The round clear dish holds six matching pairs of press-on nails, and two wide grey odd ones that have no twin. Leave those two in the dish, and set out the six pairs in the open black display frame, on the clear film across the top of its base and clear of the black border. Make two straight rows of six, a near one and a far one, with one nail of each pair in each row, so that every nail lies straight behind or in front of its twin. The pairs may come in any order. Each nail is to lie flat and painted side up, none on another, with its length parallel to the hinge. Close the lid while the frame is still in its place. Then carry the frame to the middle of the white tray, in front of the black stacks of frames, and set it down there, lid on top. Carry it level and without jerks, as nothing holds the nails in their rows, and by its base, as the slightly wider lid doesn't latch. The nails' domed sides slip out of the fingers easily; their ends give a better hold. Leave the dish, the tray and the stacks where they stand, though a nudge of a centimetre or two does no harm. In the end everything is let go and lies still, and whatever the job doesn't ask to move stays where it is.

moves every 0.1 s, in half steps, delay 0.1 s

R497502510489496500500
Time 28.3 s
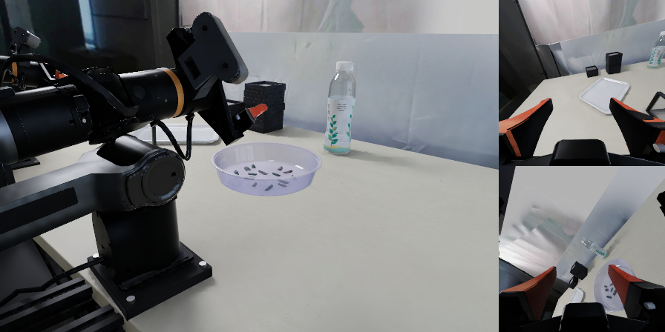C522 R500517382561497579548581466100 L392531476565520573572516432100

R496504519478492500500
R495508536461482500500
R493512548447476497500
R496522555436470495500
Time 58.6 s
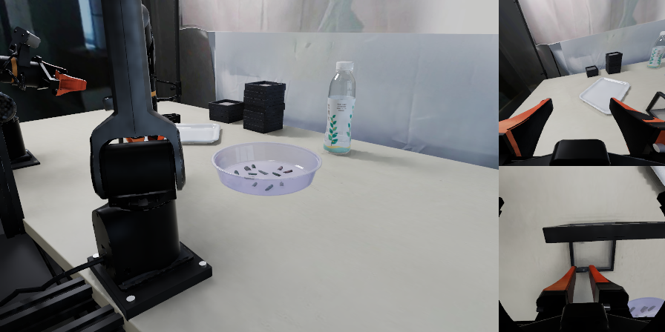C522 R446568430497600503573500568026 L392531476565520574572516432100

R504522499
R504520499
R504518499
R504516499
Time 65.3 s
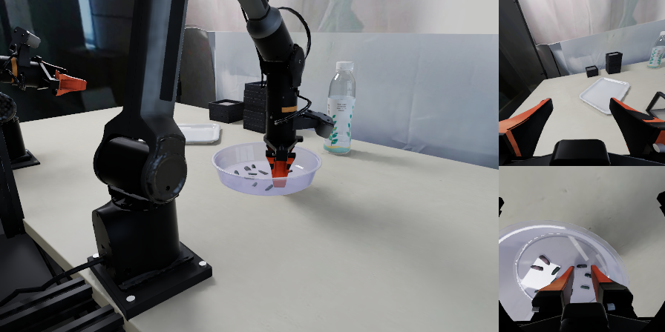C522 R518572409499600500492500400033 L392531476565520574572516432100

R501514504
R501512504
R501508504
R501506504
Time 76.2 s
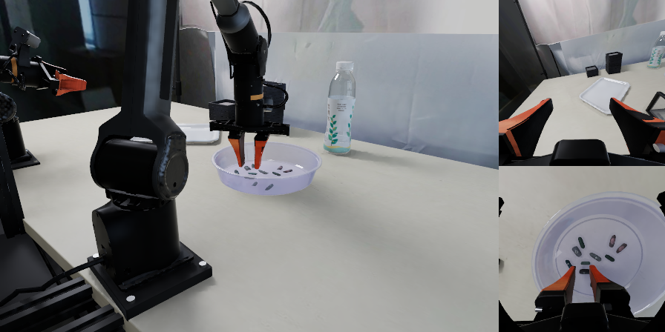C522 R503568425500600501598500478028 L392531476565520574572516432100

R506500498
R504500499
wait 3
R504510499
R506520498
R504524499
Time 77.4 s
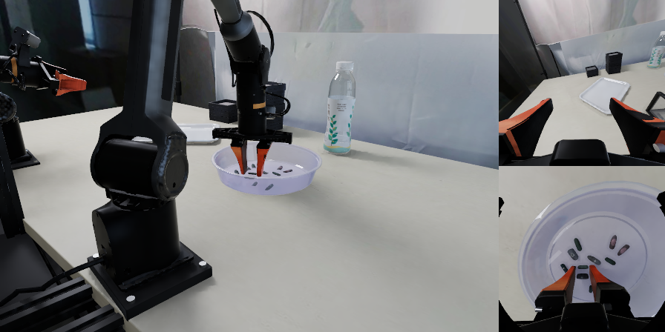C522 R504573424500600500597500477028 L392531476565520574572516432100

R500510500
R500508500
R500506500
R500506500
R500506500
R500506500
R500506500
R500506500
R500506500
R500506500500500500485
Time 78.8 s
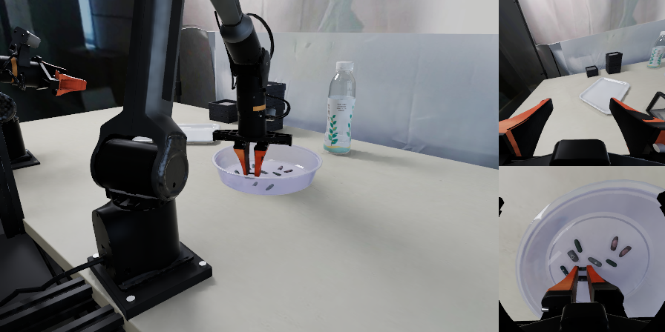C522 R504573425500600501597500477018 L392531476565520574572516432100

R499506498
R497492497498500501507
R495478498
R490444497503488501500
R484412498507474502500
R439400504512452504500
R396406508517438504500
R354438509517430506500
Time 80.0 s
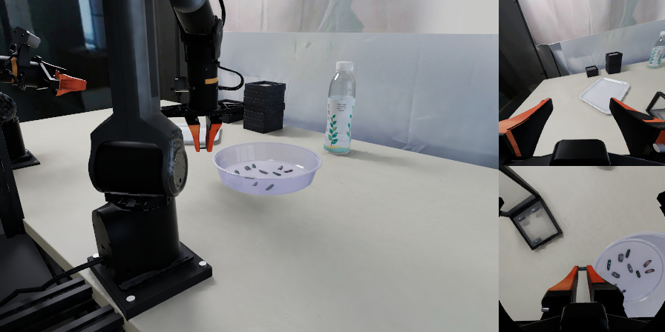C522 R474559425493599511594503534018 L392531476565520574572516432100

R334504525524428508500
R367522532520446507500
R397540538513466506500
R435538531506484504500
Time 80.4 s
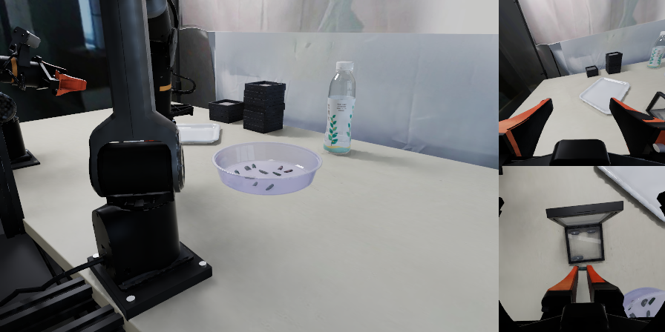C522 R448563429483597517574501567018 L392531476565520574572516432100

R455524528503494503500
R472502522
R482492515
R487488509
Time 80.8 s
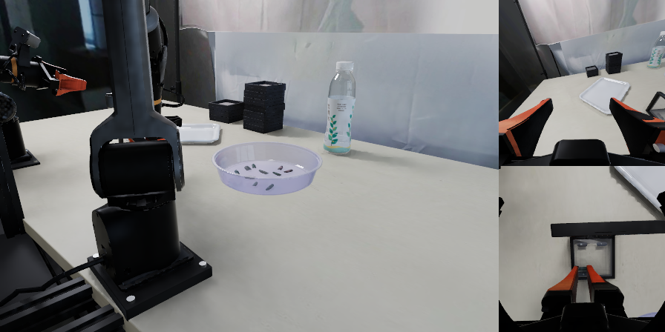C522 R444568432483597517572501569018 L392531476565520574572516432100

R488488509
R488488507
R488488507
R490488506
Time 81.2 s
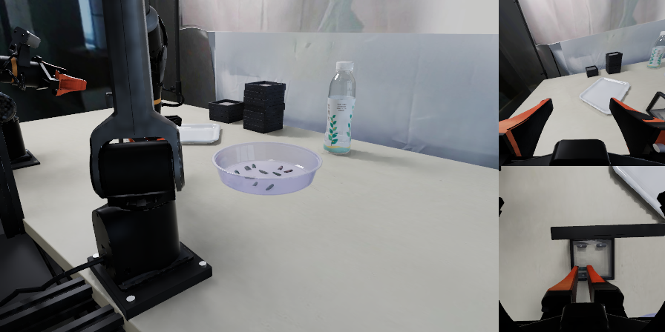C522 R444568432483597517572500569018 L392531476565520574572516432100

R493492505
R496494501
R499496498
R499496498
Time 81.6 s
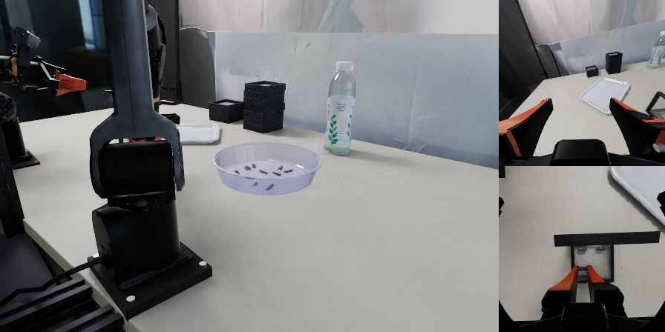C522 R443567433482597519573500569018 L392531476565520574572516432100

hold
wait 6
R496502506496500495500
R490502512492498490500
R484506519486498486500
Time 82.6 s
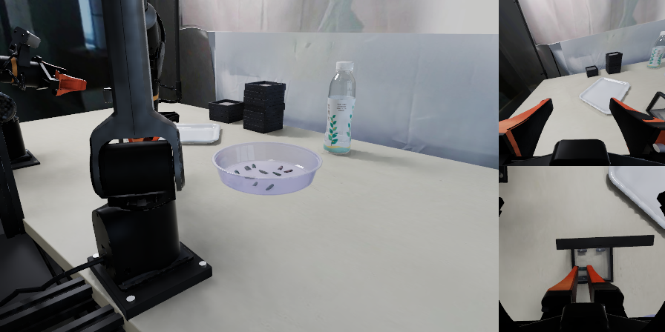C522 R441565435482597519573500568018 L392531476565520574572516432100

R486516518483498483500
R492520512483500485500
R497524508487500488500
R501524502491500493500
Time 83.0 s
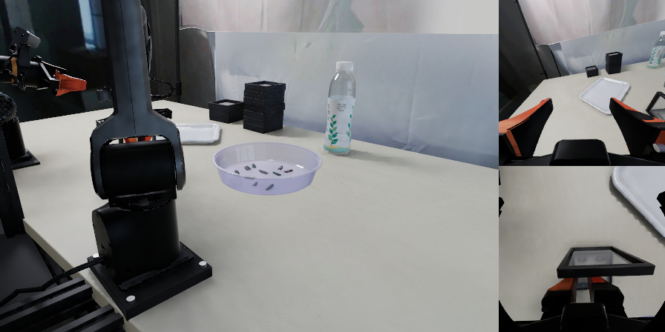C522 R438566438489599511573500569018 L392531476565520574572516432100

R504524499493498494500
R505524496
R506522498
R504522499
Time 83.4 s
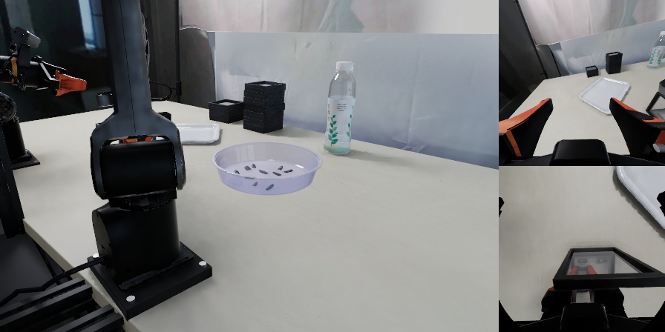C522 R438568438490599509572501569018 L392531476565520574572516432100

R504522499
R504520500
R504516500
R504514500
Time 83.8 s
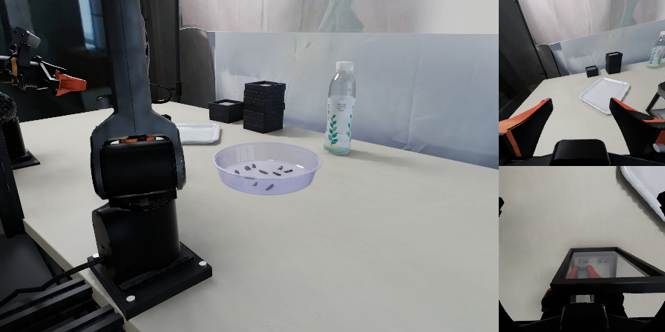C522 R438569437491599508572501569018 L392531476565520574572516432100

R504514500
R504514500
R504512500
R504508499
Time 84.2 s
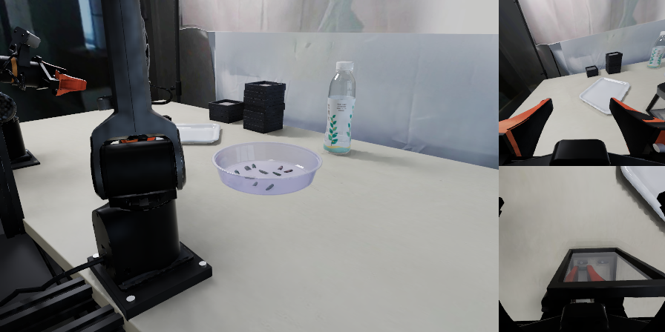C522 R439570438491599508572501569018 L392531476565520574572516432100

R502504499
hold
hold
R500500500500500500514
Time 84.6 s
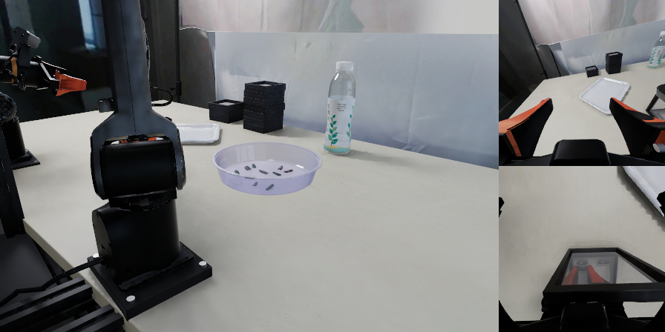C522 R439571438492599508572501569018 L392531476565520574572516432100

R500500500500500500506
hold
hold
hold
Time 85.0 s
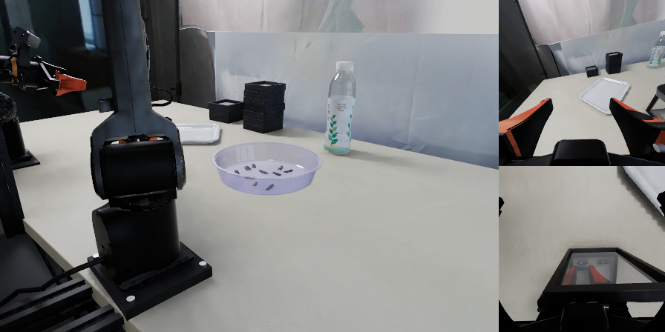C522 R439571438492599508572501569024 L392531476565520574572516432100

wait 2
R504480494
R510458488
R529430476500496500500
R547408465499490498500
R587428454496482495505
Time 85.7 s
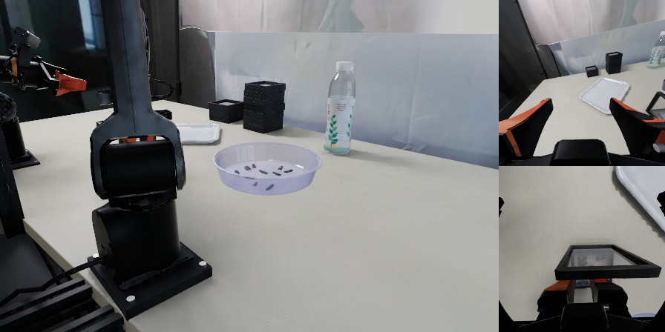C522 R440565436491599510571500570024 L392531476565520574572516432100

R616454445495476493505
R633480440493472492500
R640490440493470492500
R639494442495470491500
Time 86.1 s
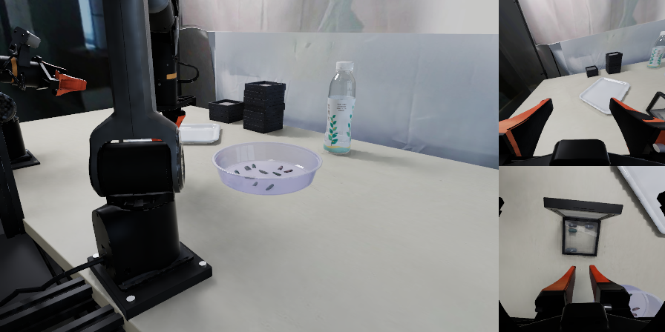C522 R458558429493600507563499578028 L392531476565520574572516432100

R636494441495468491500
R636494441495468491500
R636492441495468493500
R633502440495470493500
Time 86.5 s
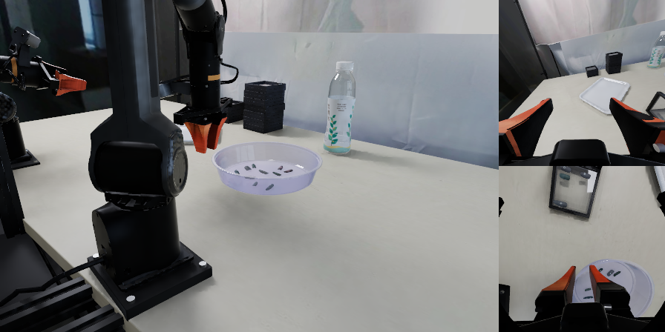C522 R484558420498600504548498587028 L392531476565520574572516432100

R630512442493470494500
R594536455494476496500
R564556471497482497500
R531556486497490499500
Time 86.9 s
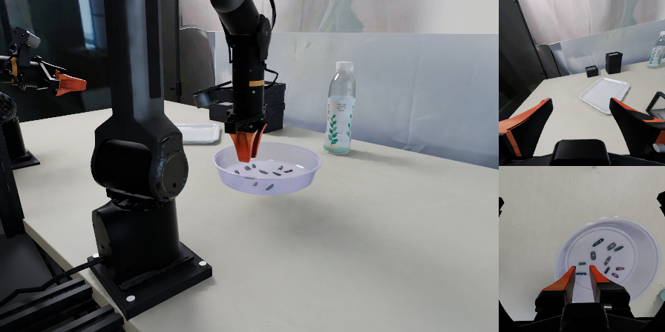C522 R501563411500600501536499593028 L392531476565520574572516432100

R517544494
R507524497
R505510496
R503504497
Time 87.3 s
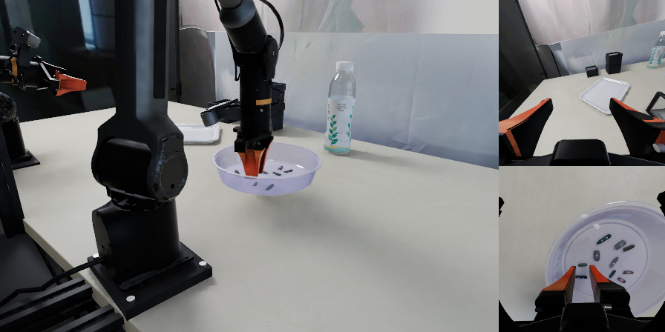C522 R503568411500600501535499594028 L392531476565520574572516432100

R503502497
R503502497
R503502497
hold
hold
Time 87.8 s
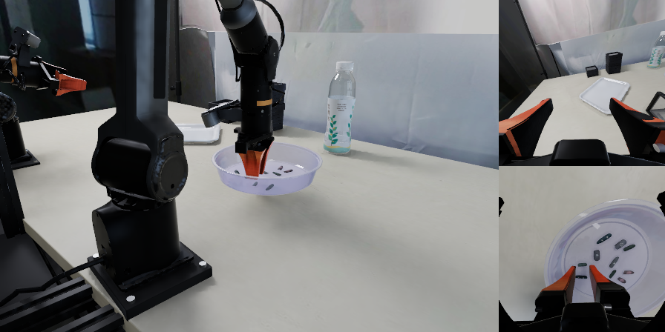C522 R503568411500600501534499594028 L392531476565520574572516432100

hold
hold
R500510500500496500500
R500520500500492500500
R500524500500492500500
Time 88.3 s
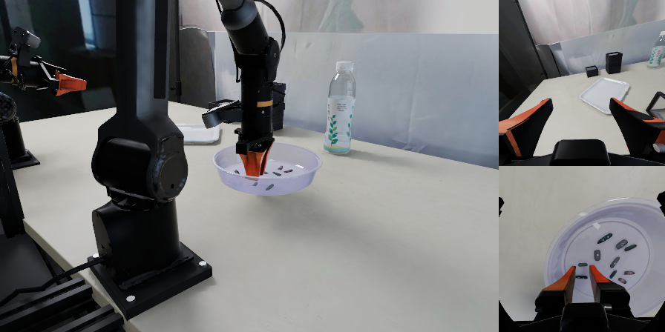C522 R503569411500600500533500594028 L392531476565520574572516432100

R500524500
R501518502
R501516502
R501512502
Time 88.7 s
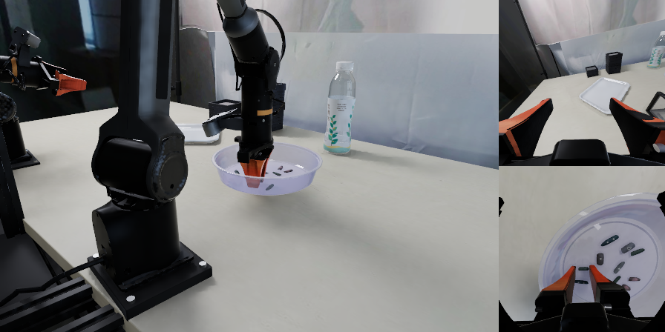C522 R503573411500600500530500595028 L392531476565520574572516432100

R501510502
R501506502
R501506502
R501506502
R501506502
R501506502
R501506502
R501506502
R501506502
R501506502502500499485
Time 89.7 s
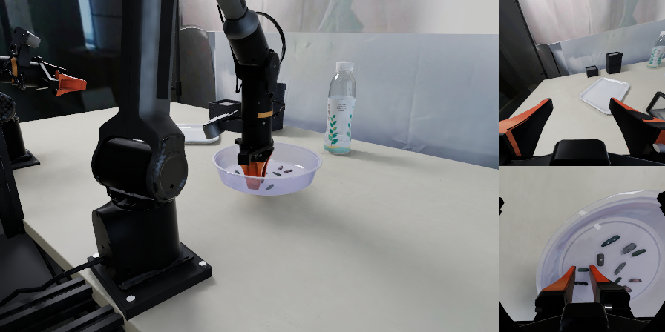C522 R503573411500600500530500595028 L392531476565520574572516432100

R501506502502500499485
R499506503502500499492
R499506503
R499506503
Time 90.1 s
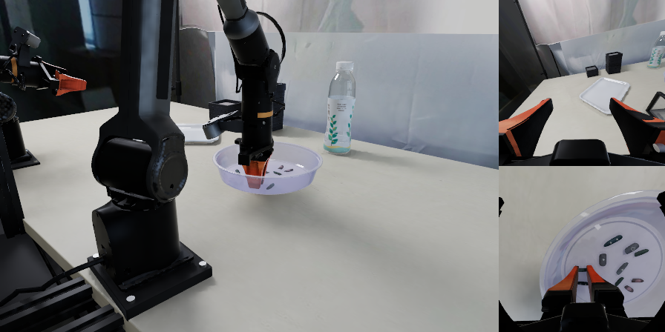C522 R504573410500600500530500595018 L392531476565520574572516432100

R499506503
R499492503500500500506
R497478503
R491444505503508503500
R486412508504514505500
R446400527508524510500
R405406543510532515500
R368436557510536520500
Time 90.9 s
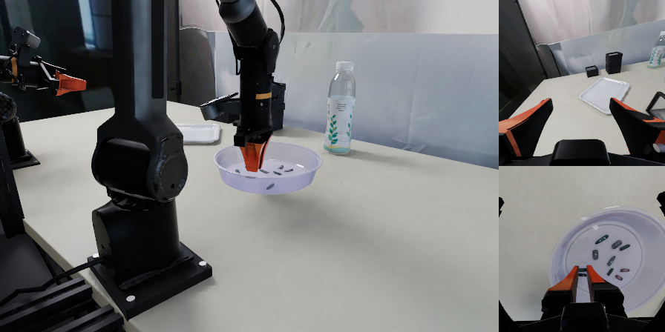C522 R501563413499600503537497593018 L392531476565520574572516432100

R349460565510538522500
R344474569510540522500
R343478571512540521500
R350490579514542520500
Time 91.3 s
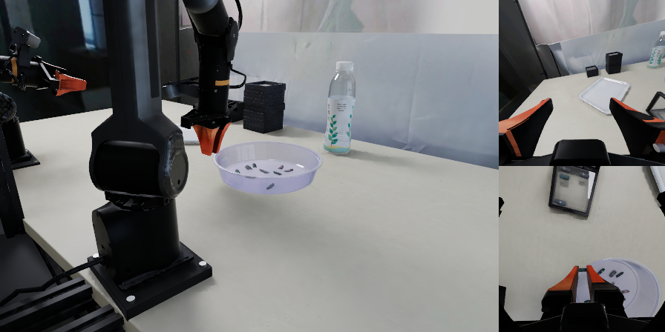C522 R477559423489599508554499584018 L392531476565520574572516432100

R354506582514542520500
R383524575510532515500
R407536566507522512500
R440530549505512509500
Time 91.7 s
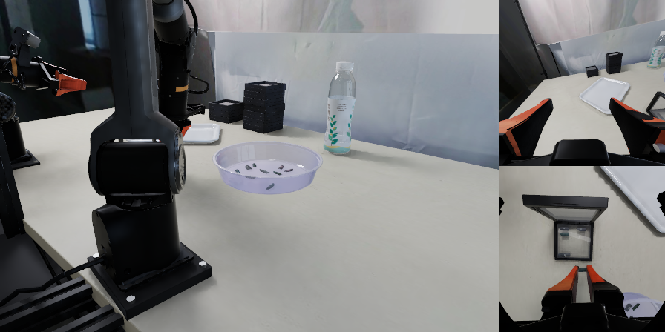C522 R456563434484597515569500572018 L392531476565520574572516432100

R461518537504506505500
R477500524505504502500
R485490517
R489484511
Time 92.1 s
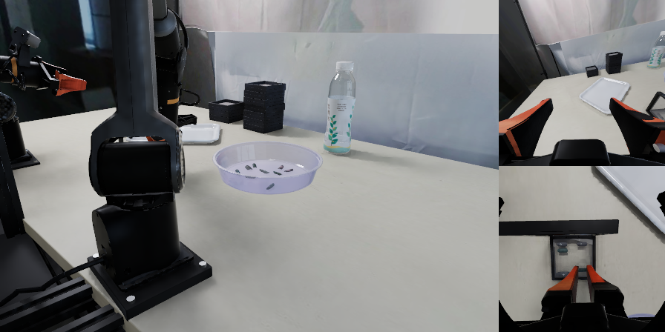C522 R451569439483597517572501570018 L392531476565520574572516432100

R490484508
R490484508
R492486507
R495488504
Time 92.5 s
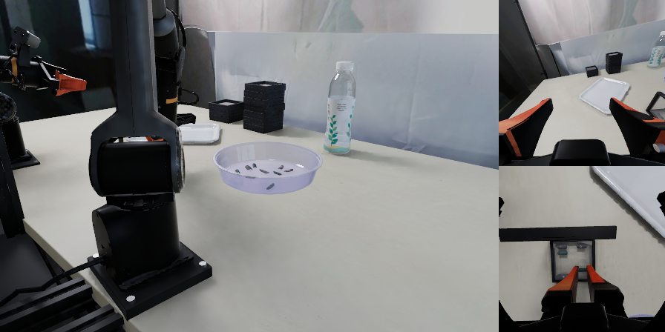C522 R450568440482597518572500569018 L392531476565520574572516432100

R498492501
R497494499
R499496498
hold
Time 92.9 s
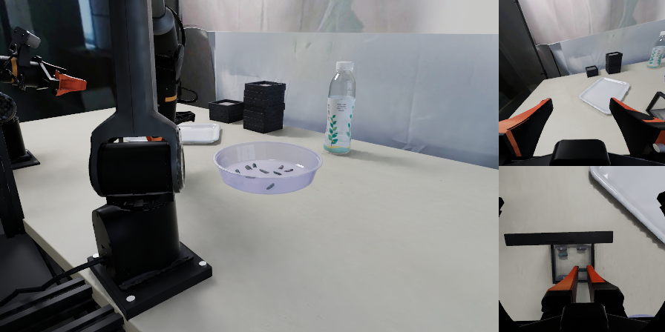C522 R450567440482597519572500569018 L392531476565520574572516432100

hold
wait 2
R492498507495500498500
R485496517491500493500
R481502522488500490500
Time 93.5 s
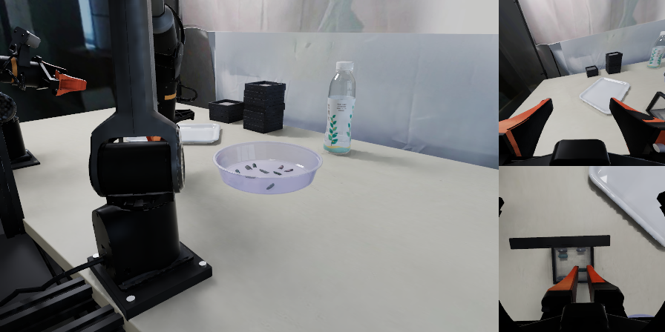C522 R449566441482597519572499569018 L392531476565520574572516432100

R480512521484500487500
R485520512485500489500
R490524508488502490500
R498526501491502493500
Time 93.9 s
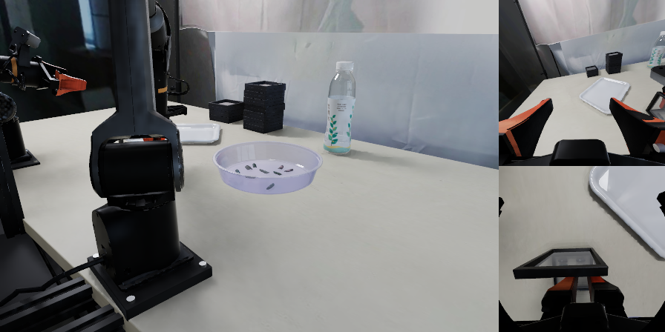C522 R445566445488598513572500569018 L392531476565520574572516432100

R501524497494500496500
R503524497
R503524497
R503524497
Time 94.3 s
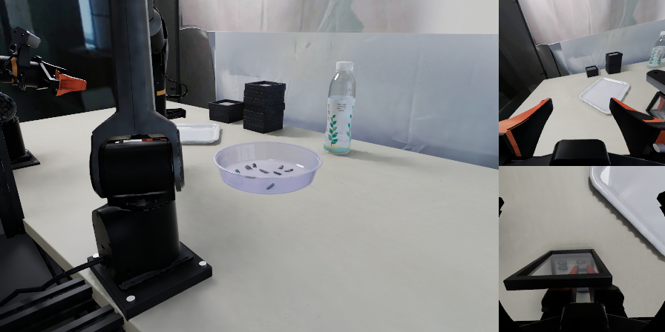C522 R445568445489599511573500569018 L392531476565520574572516432100

R501524497
R501520497
R501518497
R501516497
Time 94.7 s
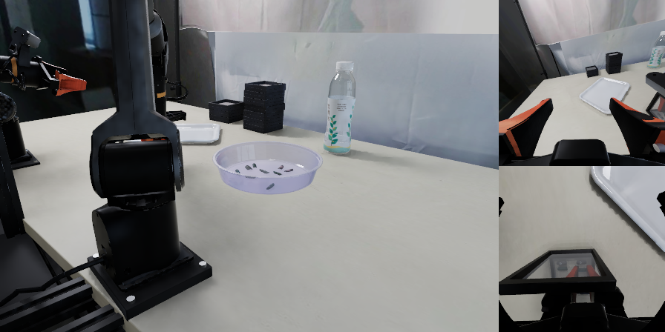C522 R445569445490599510573501569018 L392531476565520574572516432100

R501516497
R501516497
R501516497
R501512497
R502508499
hold
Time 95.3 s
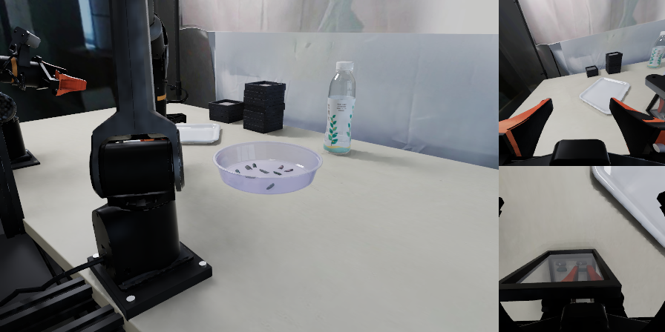C522 R446570445490599510573501569018 L392531476565520574572516432100

hold
hold
hold
R500500500500500500514
R500500500500500500507
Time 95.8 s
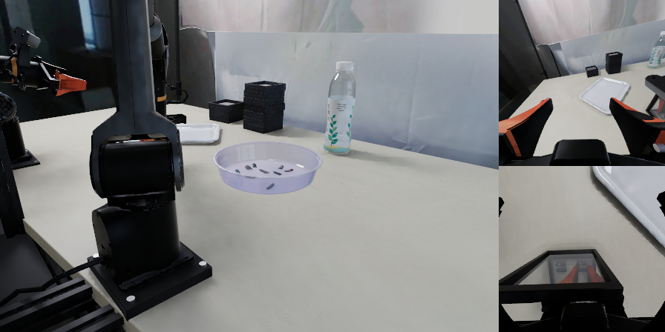C522 R446571445490599510572501569022 L392531476565520574572516432100

hold
hold
hold
hold
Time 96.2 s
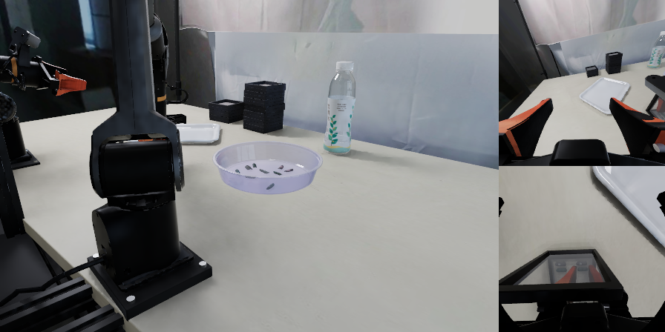C522 R446571445490599510572501569025 L392531476565520574572516432100

hold
R506478493
R512454487
R531430475498518501500
R550412468496534500500
R586432461492558501507
R608456458490574502507
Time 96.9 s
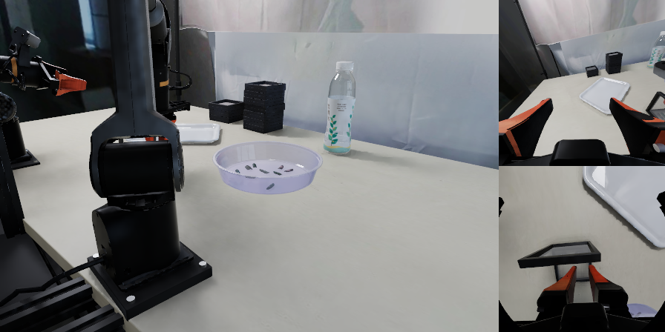C522 R452559442491599512581500559027 L392531476565520574572516432100

R623482457488582502500
R625490458488584502500
R625492458490584502500
R625492458492584501500
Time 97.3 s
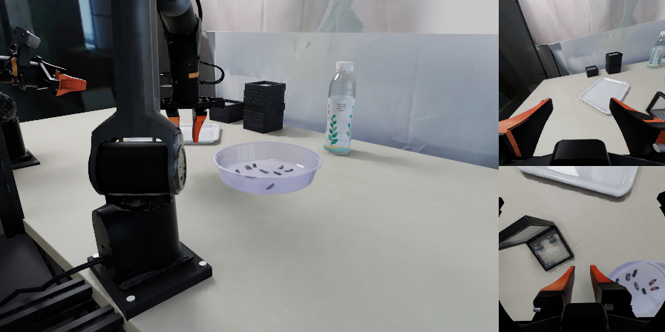C522 R473558437495599510598503517031 L392531476565520574572516432100

R625492458492582501500
R623492459490582502500
R623492459490584502500
R622490461490584502500
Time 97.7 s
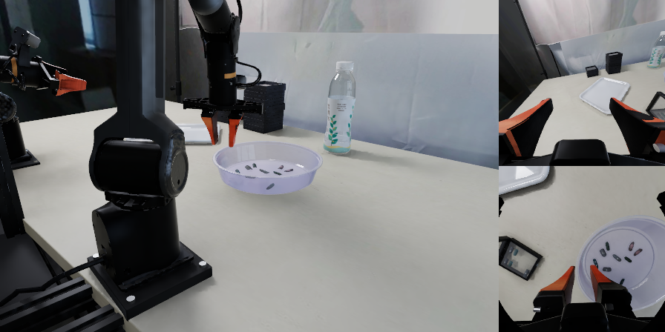C522 R493558430498600507596504472031 L392531476565520574572516432100

R621500464492584501500
R621512464490584502500
R592536471492564501500
R565556479494546502500
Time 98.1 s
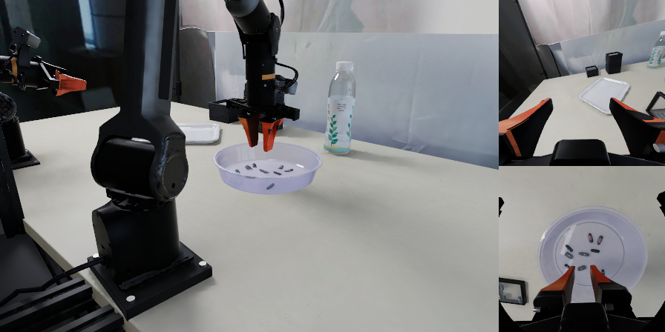C522 R511559426500600504578502437031 L392531476565520574572516432100

R534554489496524501500
R519544495500512500500
R509524496
R507510497
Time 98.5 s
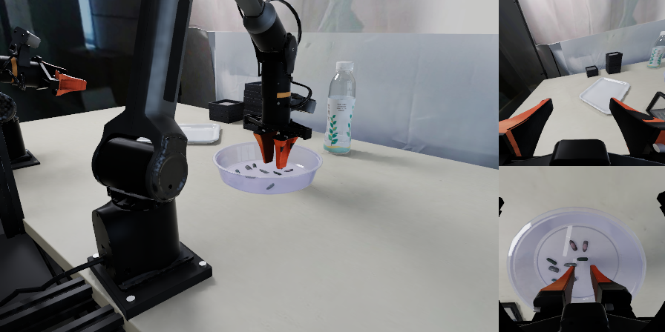C522 R516568423499600501569501427031 L392531476565520574572516432100

R506502498
R506500498
R506500498
R506500498
R504500499
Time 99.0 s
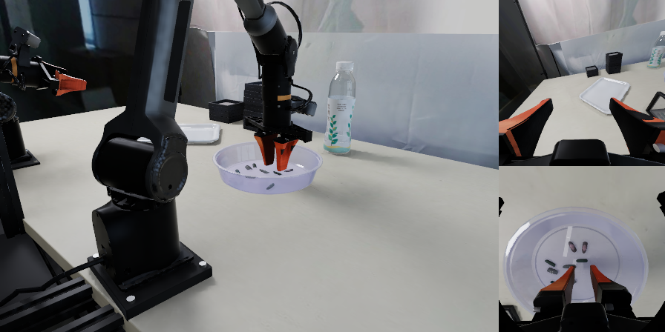C522 R517568423500600501568501427031 L392531476565520574572516432100

hold
hold
hold
R503508507
